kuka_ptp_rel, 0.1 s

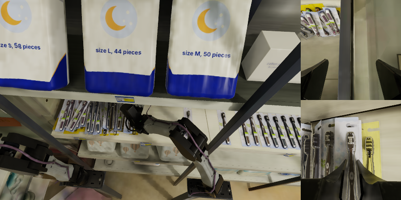R joints 56 125 84 5 37 48, 379 112 56, 86 19 -48, 2 -94 -34, 16. L joints 91 93 88 -86 29 -89, 108 590 213, 48 0 -87, 0 100 0, 87. Camera -110 -17 912, 55 3 -84, 7 -100 2

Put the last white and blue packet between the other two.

R: PTP_REL {A1 0.02, A2 -0.02, A3 0.24, A4 -0.35, A5 0.02, A6 0.01}
R: GRIP(0.0)
L: GRIP(87.0)
